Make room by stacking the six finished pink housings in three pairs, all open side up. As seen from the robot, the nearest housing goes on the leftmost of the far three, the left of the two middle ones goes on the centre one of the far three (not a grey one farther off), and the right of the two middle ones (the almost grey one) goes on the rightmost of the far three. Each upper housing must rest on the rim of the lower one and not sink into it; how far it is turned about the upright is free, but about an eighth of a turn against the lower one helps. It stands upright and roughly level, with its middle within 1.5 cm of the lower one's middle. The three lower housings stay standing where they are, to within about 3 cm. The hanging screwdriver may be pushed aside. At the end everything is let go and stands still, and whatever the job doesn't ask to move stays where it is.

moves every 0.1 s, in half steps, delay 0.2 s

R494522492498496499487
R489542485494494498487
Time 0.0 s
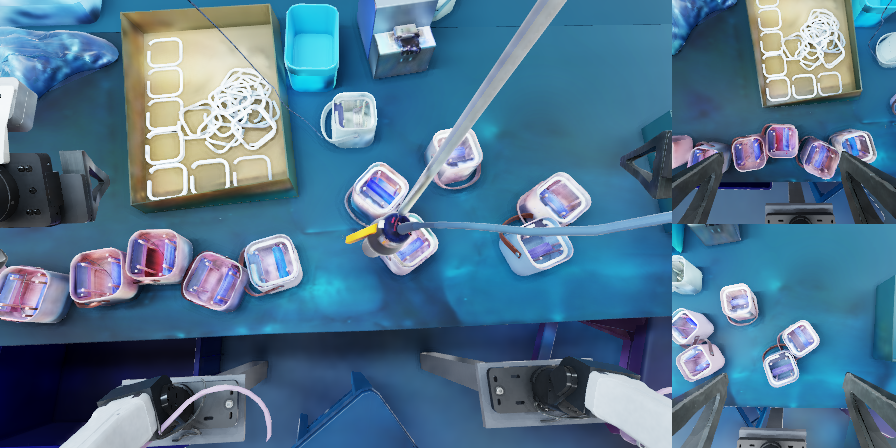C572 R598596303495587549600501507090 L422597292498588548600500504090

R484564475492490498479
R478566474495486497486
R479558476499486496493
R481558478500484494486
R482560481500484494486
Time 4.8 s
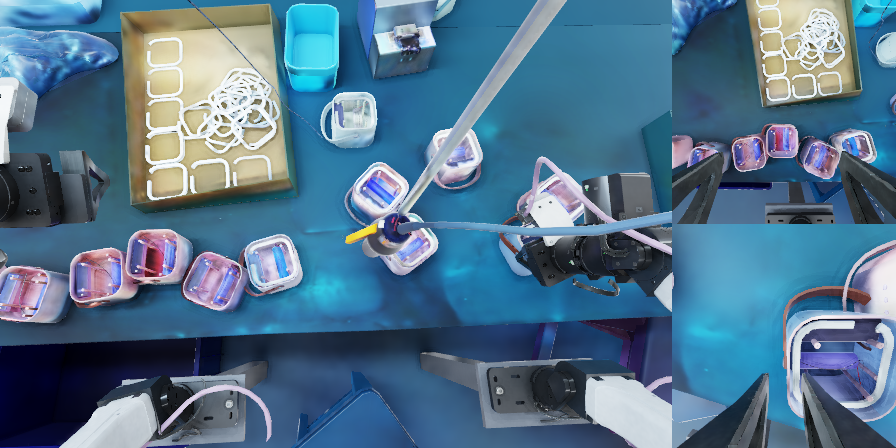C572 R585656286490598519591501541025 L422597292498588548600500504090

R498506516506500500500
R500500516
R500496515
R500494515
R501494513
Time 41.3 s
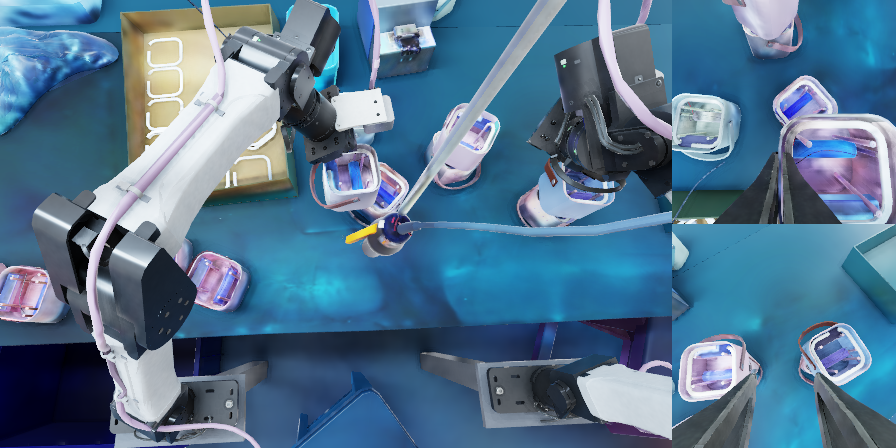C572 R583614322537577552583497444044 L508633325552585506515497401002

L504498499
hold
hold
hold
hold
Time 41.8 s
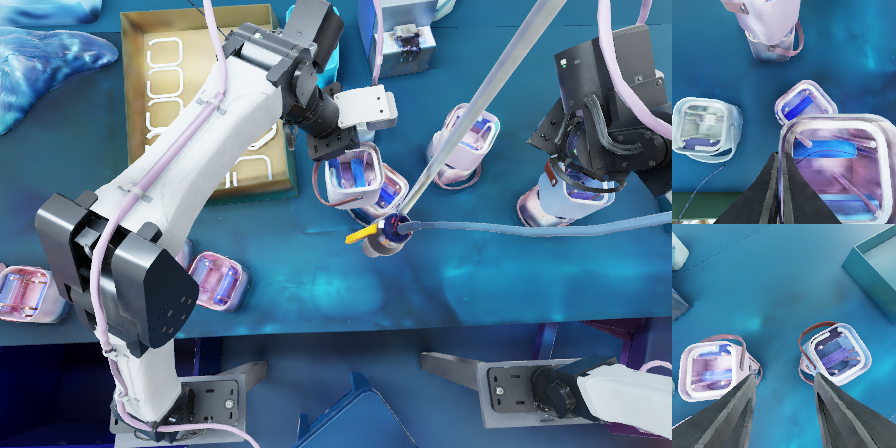C572 R583614322537577552583497444044 L509632326552585506515497401002

L524500504501506498498
L547500510501510498498
L571508514501514498498
L575516507500514500498
L554518500498512501498
L534524496495508503498
L520524501
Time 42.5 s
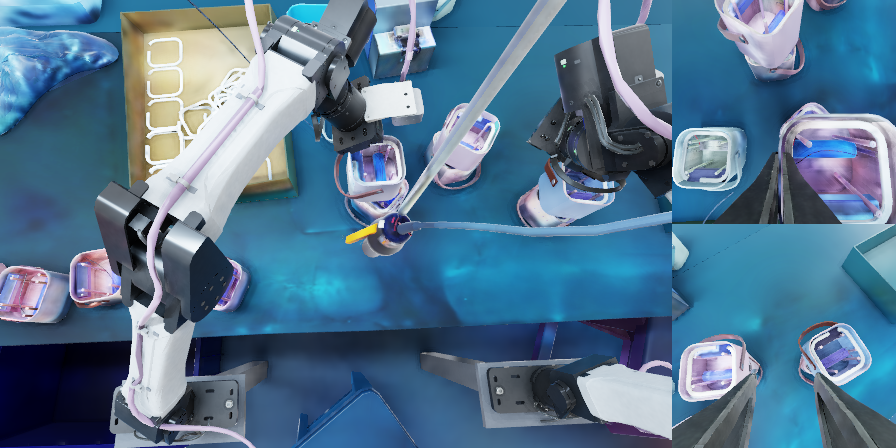C572 R583614322537577552583497444044 L521634329553585503508499400002

L516526502498504501498
L506526500
L501522498
L499518496
L499516496
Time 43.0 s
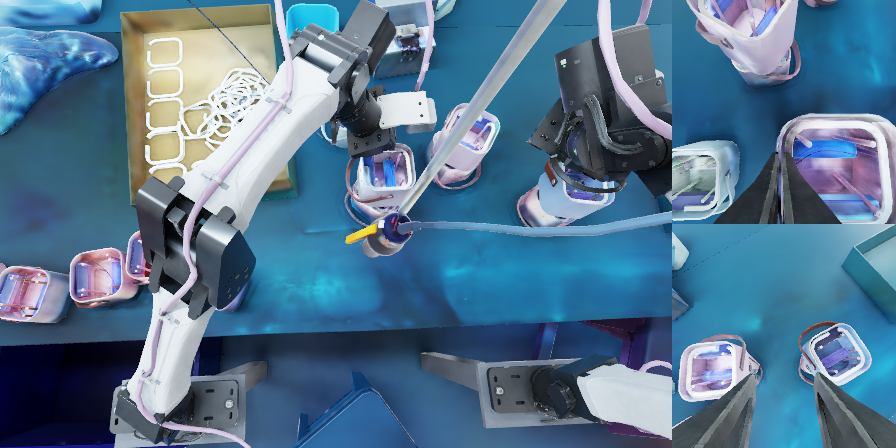C572 R583614322537577552583497444044 L524640328552586500506496400002

L502500499505502497498
L499506496
L497510495
L497512495
L495512495
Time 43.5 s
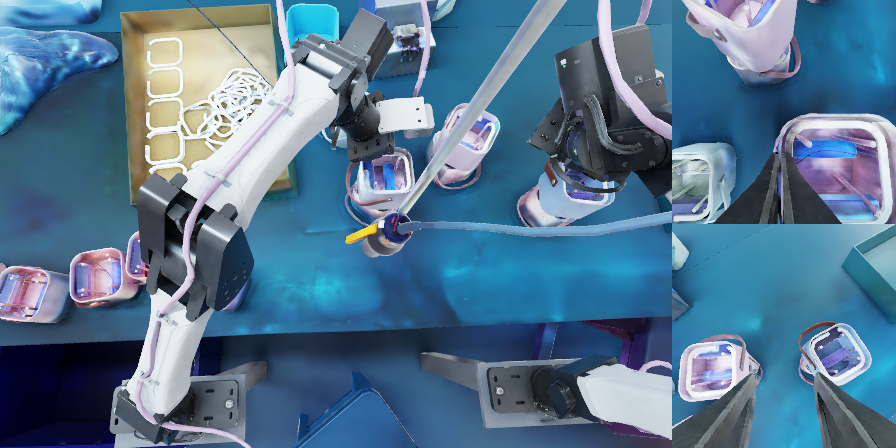C572 R583614322537577552583497444044 L524642329553585500506496400002

L495512495501502502522
L495512495501502502522
L495510495501502502516
hold
L499496502
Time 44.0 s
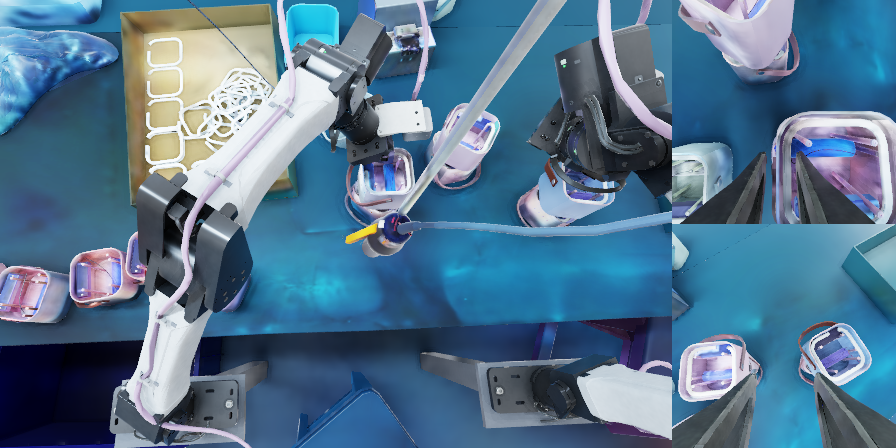C572 R583614322537577552583497444044 L524644328552585499506495400023

L499492502
L499490502
L498490501
L498488501
L498488501
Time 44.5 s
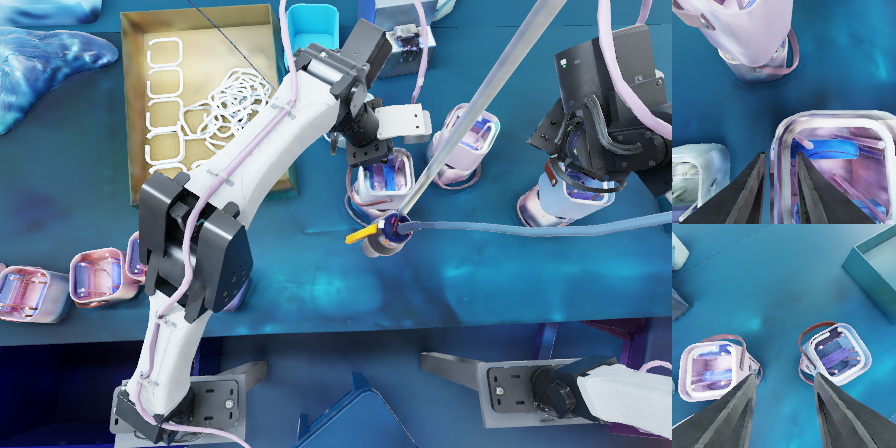C572 R583614322537577552583497444044 L524645327552585498505495400023

L498490501
L498494501
hold
hold
hold
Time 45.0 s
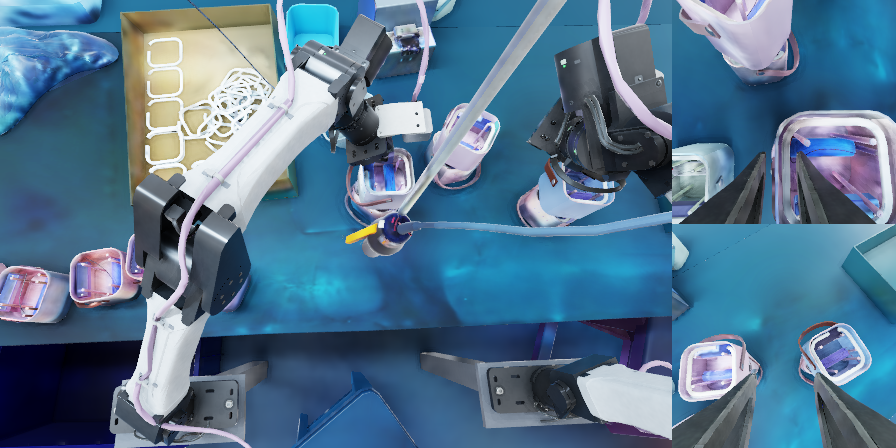C572 R583614322537577552583497444044 L524643328553585500505497400023

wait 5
L500458500
L500414500
L488406499498496499521
L469442486493492504521
L436502467479486511511
L422506465481484510500
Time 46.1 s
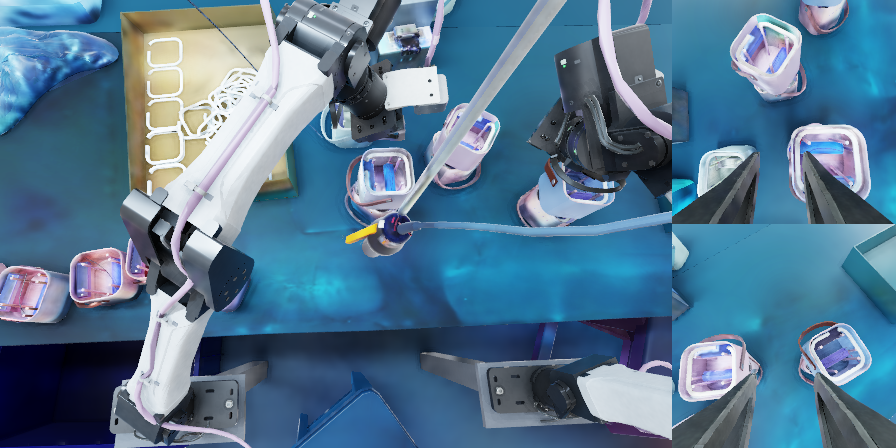C572 R583614322537577552583497444044 L525624330556582507505505400043

L414480480491482504500
L440462499501484498500
L455464507505488495500
L466484504502490499500
L466500497498490499500
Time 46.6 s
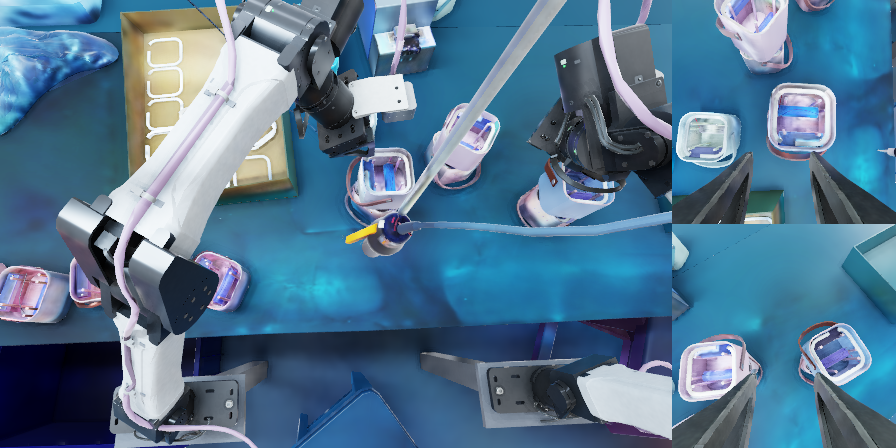C572 R583614322537577552583497444044 L512622324552585504512498401043

L464498503498490499500
L467494506501492498500
L473490508503492497500
L477492502502494499500
L479492501501494498500
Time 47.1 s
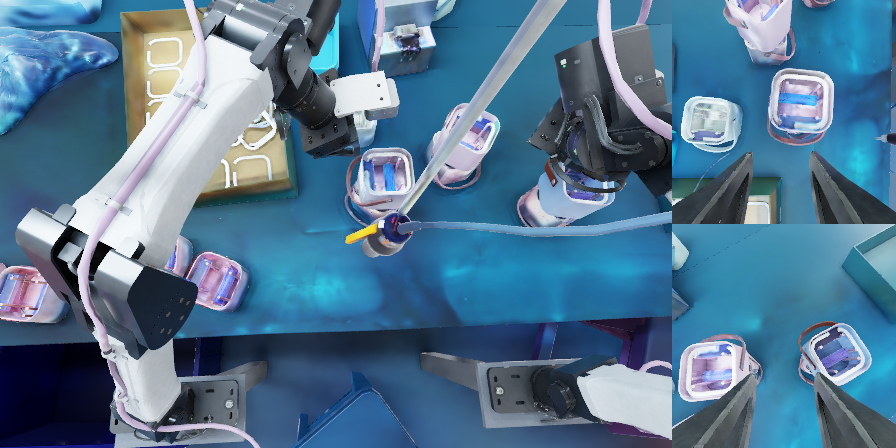C572 R583614322537577552583497444044 L506622323551586505516496401043

L481492503502494499500
L480494505
L484496506
L490498508
L492500506
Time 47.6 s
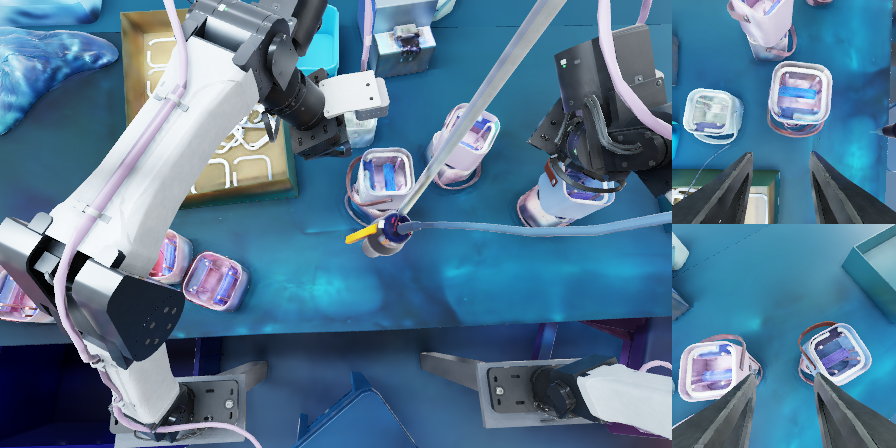C572 R583614322537577552583497444044 L503621322551586506517496402043

L493500504
L494498507
L494498507
L494498507
L497498503
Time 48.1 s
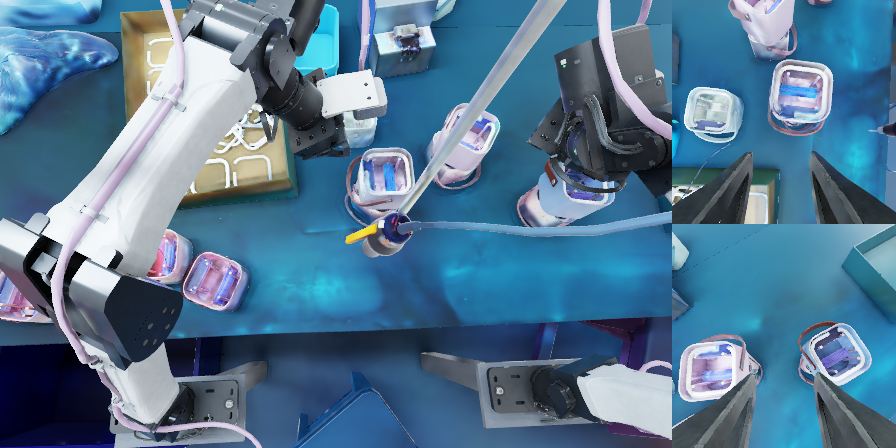C572 R583614322537577552583497444044 L503621322551586506518496402043

hold
hold
hold
hold
hold
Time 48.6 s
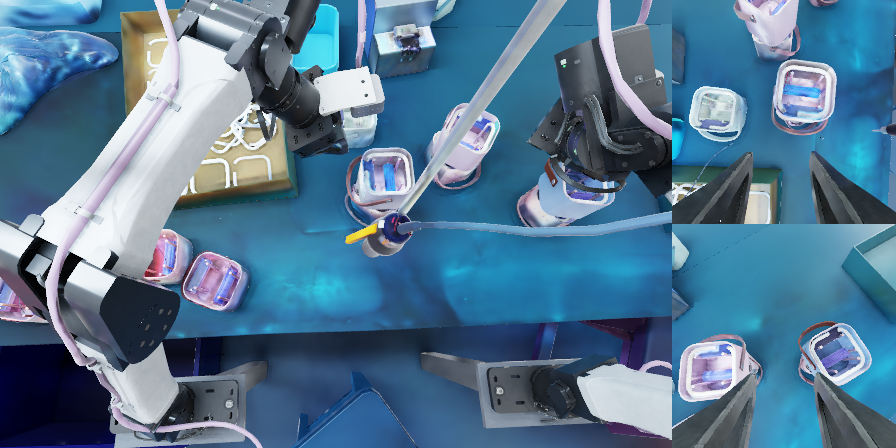C572 R583614322537577552583497444044 L502621323552585507518497402043

hold
hold
hold
hold
hold
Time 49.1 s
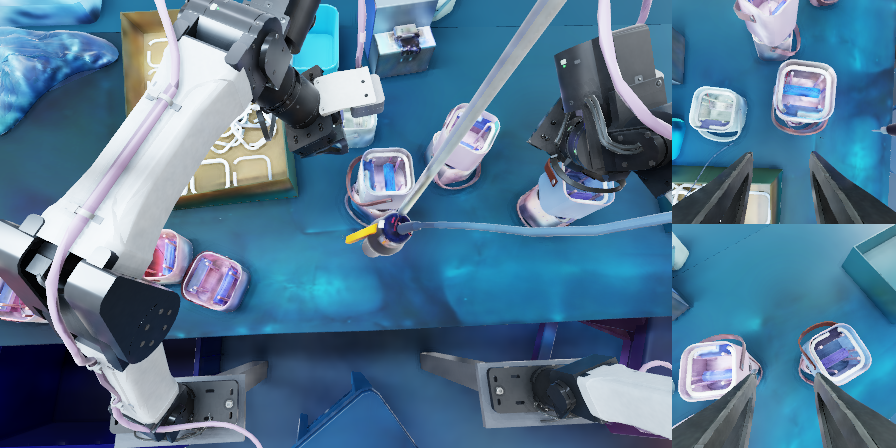C572 R583614322537577552583497444045 L502621323552585507518497402044

hold
hold
hold
hold
hold
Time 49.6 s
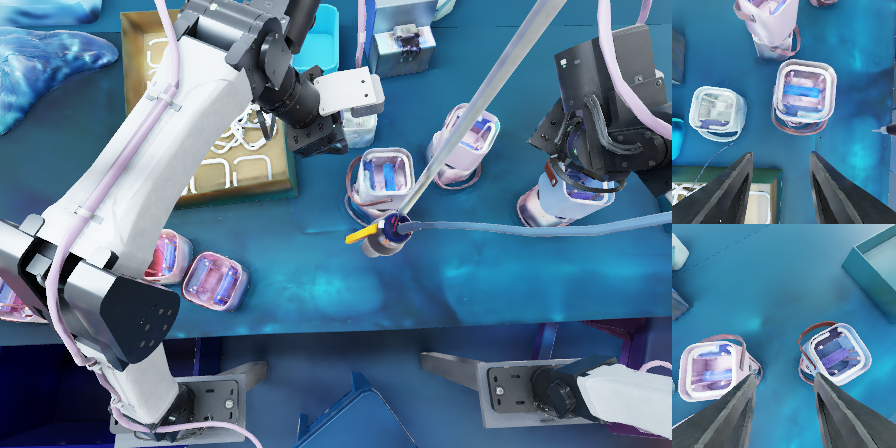C572 R583614322537577552583497444045 L502621323552585507518497402044

done
